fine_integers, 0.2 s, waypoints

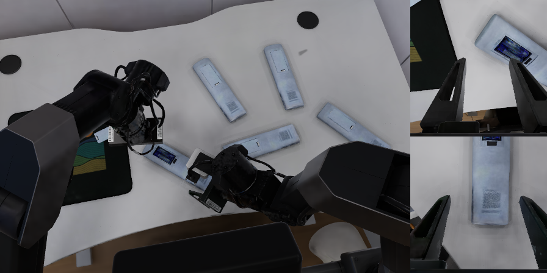R 252 -18 56, 40 51 -76, 78 -62 -1, 70. L 347 97 76, 5 -1 -100, -10 -100 1, 42. Camera 102 -1 778, 32 -5 -95, -15 -99 0
25202,-1841,5567,-24260,-11625,-8936,6954,34732,9747,7565,31244,-1552,768,4231

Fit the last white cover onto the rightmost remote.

25207,-1833,5556,-24268,-11631,-8922,7010,35739,11047,7649,30927,-3846,881,4140
